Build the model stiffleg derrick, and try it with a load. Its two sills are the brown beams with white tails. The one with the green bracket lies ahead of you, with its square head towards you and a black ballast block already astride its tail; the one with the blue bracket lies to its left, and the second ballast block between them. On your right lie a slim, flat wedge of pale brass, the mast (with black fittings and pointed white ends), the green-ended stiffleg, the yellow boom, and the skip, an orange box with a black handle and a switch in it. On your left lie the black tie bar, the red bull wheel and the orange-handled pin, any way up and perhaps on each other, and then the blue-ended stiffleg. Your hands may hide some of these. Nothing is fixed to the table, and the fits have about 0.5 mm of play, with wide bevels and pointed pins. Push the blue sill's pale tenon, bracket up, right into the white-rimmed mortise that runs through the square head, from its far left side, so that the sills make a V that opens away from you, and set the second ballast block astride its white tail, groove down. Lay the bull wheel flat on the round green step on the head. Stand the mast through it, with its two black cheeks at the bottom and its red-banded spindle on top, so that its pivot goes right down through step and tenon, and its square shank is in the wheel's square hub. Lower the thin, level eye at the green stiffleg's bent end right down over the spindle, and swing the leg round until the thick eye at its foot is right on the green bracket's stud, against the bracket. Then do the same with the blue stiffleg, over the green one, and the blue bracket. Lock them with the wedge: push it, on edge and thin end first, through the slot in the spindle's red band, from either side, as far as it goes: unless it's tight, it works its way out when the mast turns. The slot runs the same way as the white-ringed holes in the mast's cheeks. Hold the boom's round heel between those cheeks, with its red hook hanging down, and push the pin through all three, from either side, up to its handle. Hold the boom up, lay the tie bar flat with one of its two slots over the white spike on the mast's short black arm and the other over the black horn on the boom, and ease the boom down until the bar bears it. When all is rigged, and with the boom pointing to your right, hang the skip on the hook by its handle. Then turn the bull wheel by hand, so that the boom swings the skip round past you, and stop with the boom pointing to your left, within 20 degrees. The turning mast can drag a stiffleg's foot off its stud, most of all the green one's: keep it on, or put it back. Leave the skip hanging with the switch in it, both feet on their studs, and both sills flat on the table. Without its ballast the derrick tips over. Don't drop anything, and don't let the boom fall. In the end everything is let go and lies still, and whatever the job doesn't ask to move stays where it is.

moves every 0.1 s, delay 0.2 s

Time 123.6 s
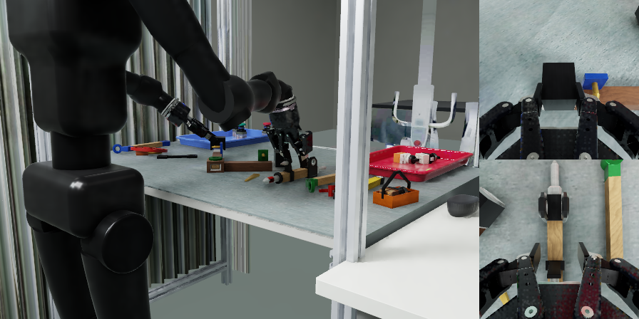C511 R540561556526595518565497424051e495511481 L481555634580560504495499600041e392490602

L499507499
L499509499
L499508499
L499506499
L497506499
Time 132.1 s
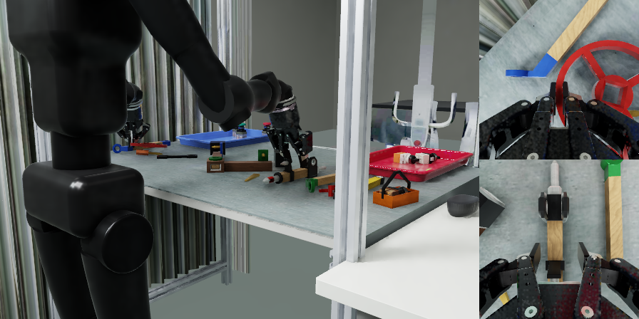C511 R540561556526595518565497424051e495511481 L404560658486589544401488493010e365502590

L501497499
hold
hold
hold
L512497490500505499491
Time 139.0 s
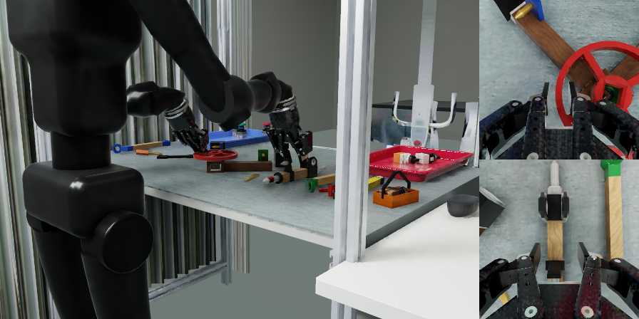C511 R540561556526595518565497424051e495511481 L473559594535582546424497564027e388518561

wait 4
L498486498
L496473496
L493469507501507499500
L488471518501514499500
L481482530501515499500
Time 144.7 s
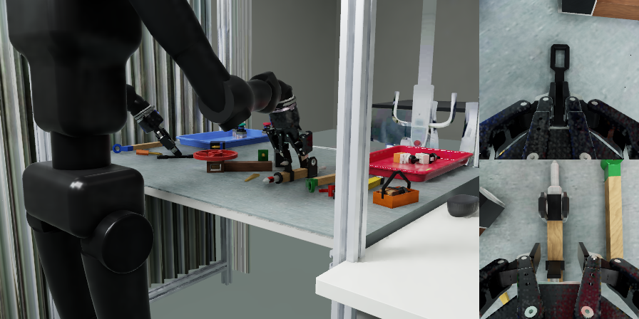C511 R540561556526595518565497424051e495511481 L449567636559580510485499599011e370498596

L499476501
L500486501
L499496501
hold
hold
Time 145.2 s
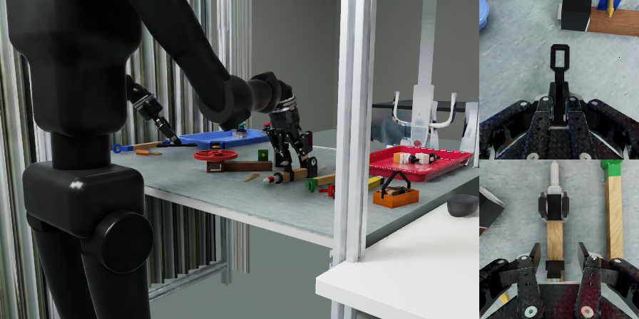C511 R540561556526595518565497424051e495511481 L449558637559580511485498599011e366496597

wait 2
L504494487499503501490
L507488473499507502490
L509486468499509501490
L505492479499506501490
L506493478499505501490
L508491471499507501490
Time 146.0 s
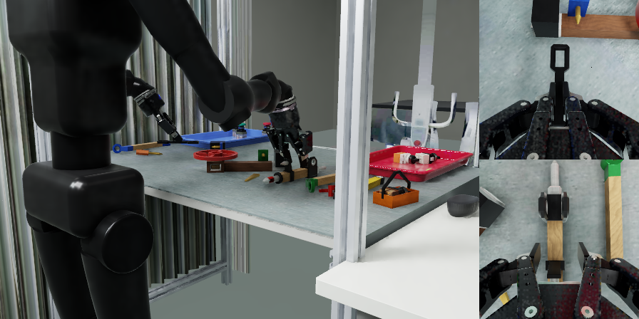C511 R540561556526595518565497424051e495511481 L452553626558581504494500600011e365496596

L509490465499509501490
L506494477500506501490
L507496477499506500490
L509495469499508501490
L511494463499509501490
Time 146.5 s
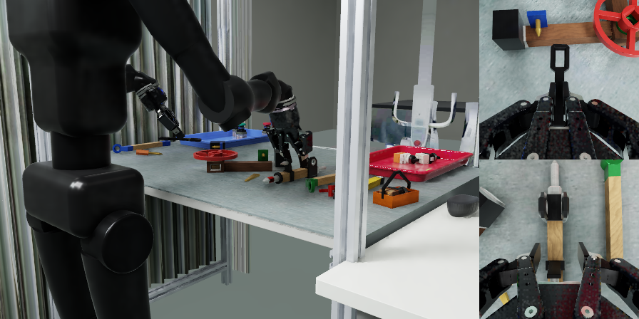C511 R540561556526595518565497424051e495511481 L455549614557582496506501600011e364497596

L508496476499506500490
L508497476499506499490
L509497469500508500490
L511498463500510500490
L507499475499506500490
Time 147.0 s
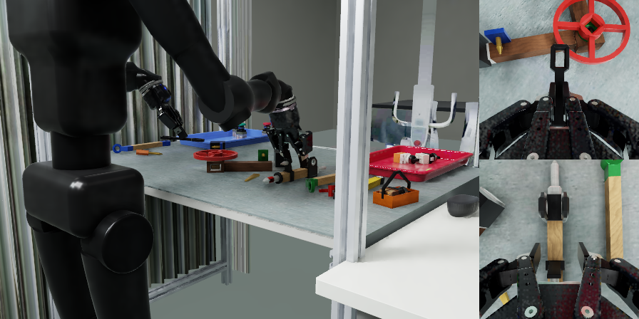C511 R540561556526595518565497424051e495511481 L459547598555583488519502598011e367499594

L508500476499506500490
L509502469500508499490
L511502463500510499490
L507501475500506500490
L508502476500506499490
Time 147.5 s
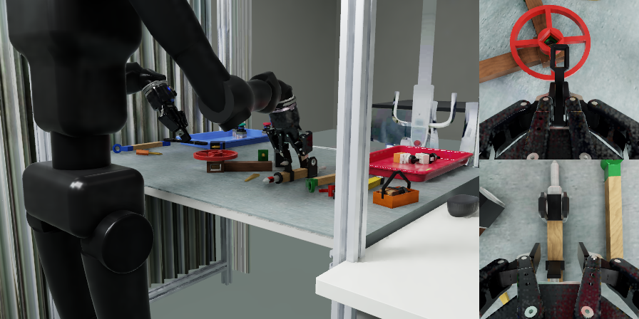C511 R540561556526595518565497424051e495511481 L463548583552583480532503595011e371502592

L509505469500508499490
L511506463499509499490
L508504475500506499490
L507506476500506499490
L508509469500507498490e511504495
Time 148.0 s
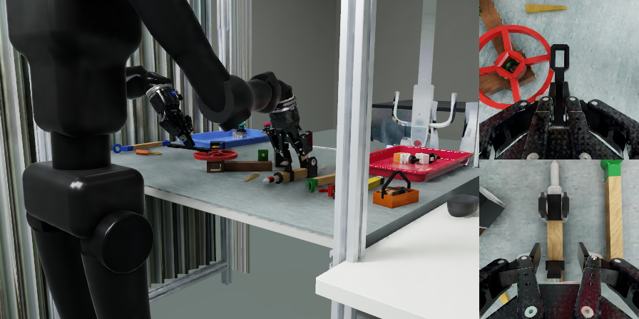C511 R540561556526595518565497424051e495511481 L467550570551582474543502590011e376505588

L510510464500508498490e514505493
L507506478500506499490
L507507477500506499490
L509512472500507498490
L510513465499508498490
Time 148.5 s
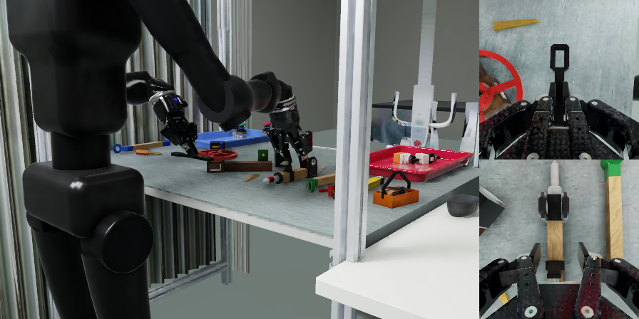C511 R540561556526595518565497424051e495511481 L470554557549582469553500585011e381508585

L506509476500505499490
L505509480500504499490
L505512482500504499490
L504512481500504499490e510500498
L504509484500504499490e509499500
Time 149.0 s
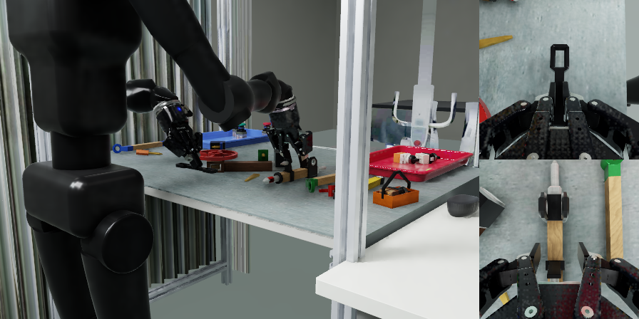C511 R540561556526595518565497424051e495511481 L474560545548580464561499580011e386510581

L504507489501504499490
L504504492
L502505495
L501506498
L500507498
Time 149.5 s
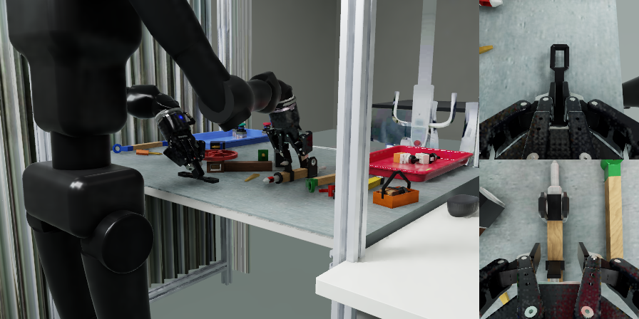C511 R540561556526595518565497424051e495511481 L475564540547580463564498577011e389511579

L500507498e503497503
L500507497e503497504
L501505501
L501503501
hold
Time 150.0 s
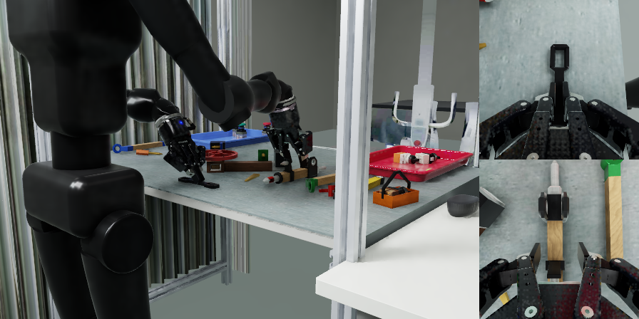C511 R540561556526595518565497424051e495511481 L475568540547580463564499577011e390510580

hold
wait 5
L500499500500500499518
L500500500500500500518
L499500500500500500514
hold
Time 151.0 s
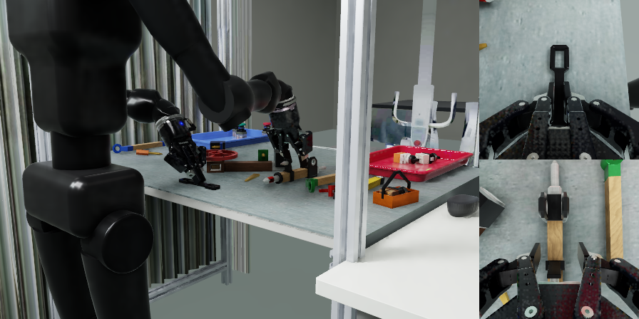C511 R540561556526595518565497424051e495511481 L475568540548580463564498577026e390510580

hold
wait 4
L492488508
L484476515500501500500
L483478526504504501500
L485484531508506501500
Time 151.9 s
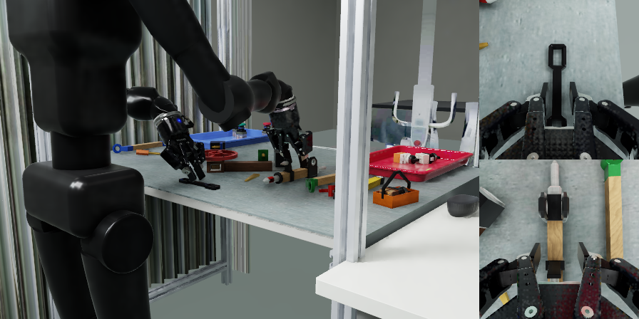C511 R540561556526595518565497424051e495511481 L472563542547579462565498576028e388508583

L487486533509507500500
L492491520505504500500
L492492522505504501500e498481521
L487491527507507501500e498474527
L486489537510508500500
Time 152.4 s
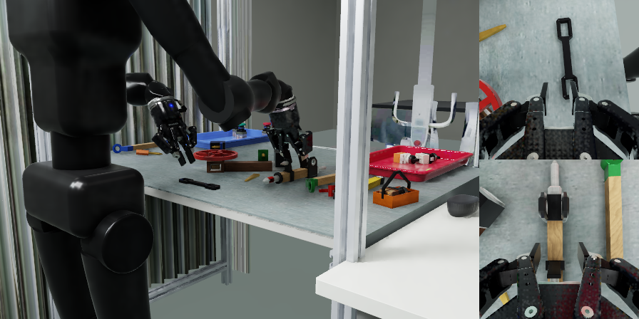C511 R540561556526595518565497424051e495511481 L465557554542584466572492568028e383501593

L491493523506506500500
L492494523506505501506
L487493528508508501506e498473521
L486491535510508501500e497466524
L492493525507505501500
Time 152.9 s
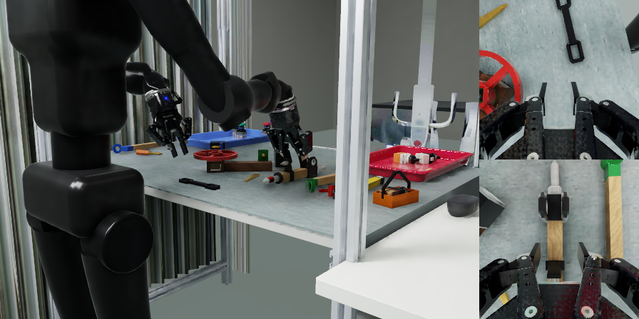C511 R540561556526595518565497424051e495511481 L458553567537588471581484556033e380491602

L492494523506505500500
L487494528508508500500
L485493535510508501500e495470515
L492495522506504501500e501473513
L492494525507505500505
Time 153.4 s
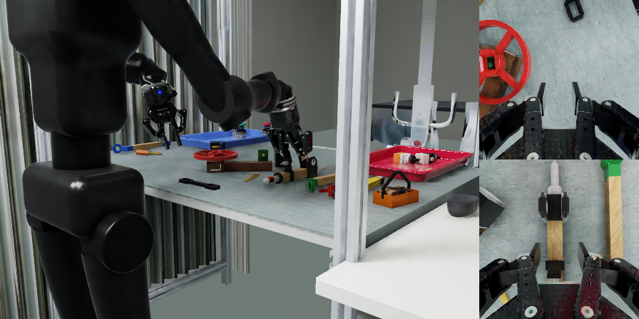C511 R540561556526595518565497424051e495511481 L452551581533592479588479543034e378480609

L488495529508508500505
L485495534509508501500
L491497521506504501500e500478508
L491497523506504501500e500479507
L488496530508508501500
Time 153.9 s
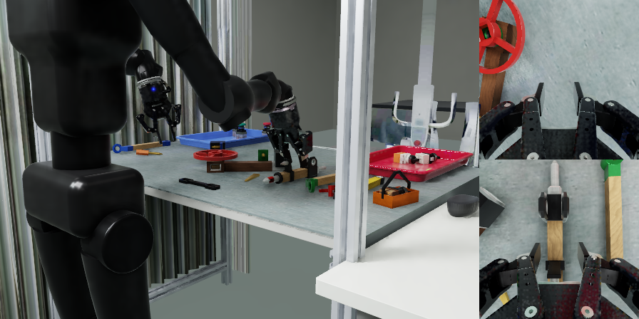C511 R540561556526595518565497424051e495511481 L446549594530595488592475530038e375470613

L485496537510508501500
L491497521506504501500
L491498522506504501500
L487499529508508501500e499480504
L484498535510508501500e497478504
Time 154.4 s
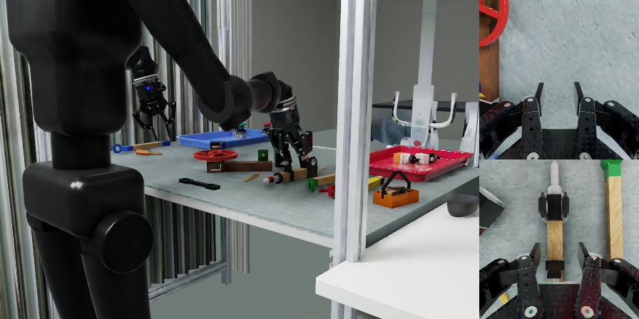C511 R540561556526595518565497424051e495511481 L441548606528596496595473515038e374461615

L492496523506504500500
L492498522505504500506
L488501529508507501506
L484501534510508502500e501484502
L491500521506504501500e506483502
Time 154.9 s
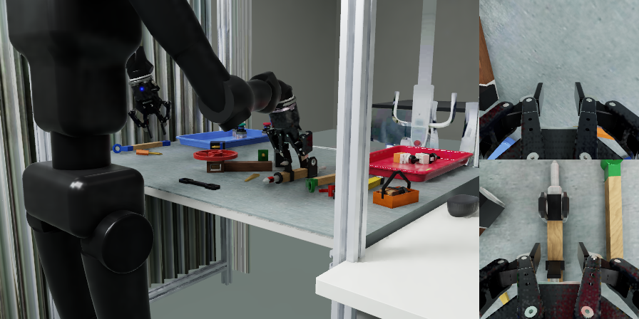C511 R540561556526595518565497424051e495511481 L434548621526596505596474499043e373455616

L493499522506505500500
L490501529508508500500
L484503534509507501500
L490501521506504501500
L490502520506504501500e504493501
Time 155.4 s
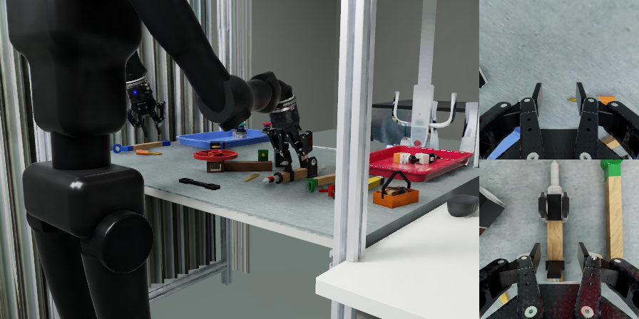C511 R540561556526595518565497424051e495511481 L428550634527595515595476483044e372450617

L488503528508507501500e504494501
L485504534509509502500
L492502521505505501500
L490504520505504501500
L489506528508507500500
